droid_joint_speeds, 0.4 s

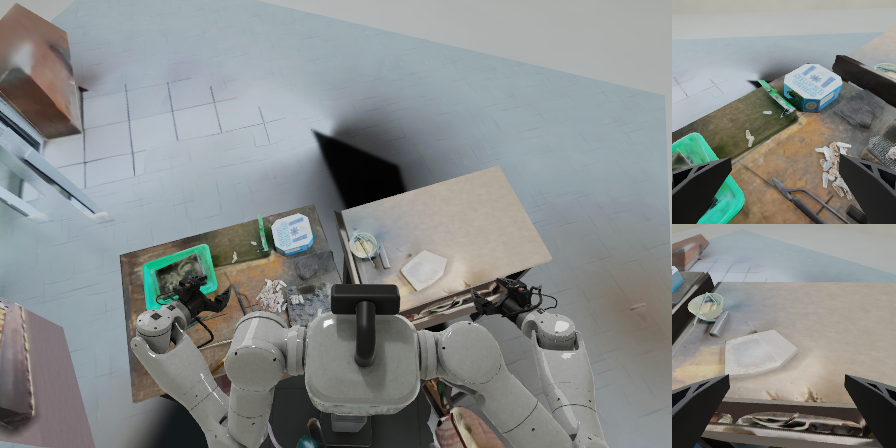R joints 4 50 -32 -122 51 8 34, 258 -395 195, 74 35 -57, 41 -91 -3, 89. L joints 123 -80 -153 -121 2 29 -83, 255 408 196, 75 -31 -59, -39 -92 0, 90. Camera -191 49 1347, 50 1 -87, 2 -100 0

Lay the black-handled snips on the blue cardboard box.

[0.00, 0.00, 0.00, 0.00, 0.00, 0.00, 0.00, 0.01, 0.09, 0.28, 0.14, 0.19, -0.11, -0.35, -0.02, 0.32]
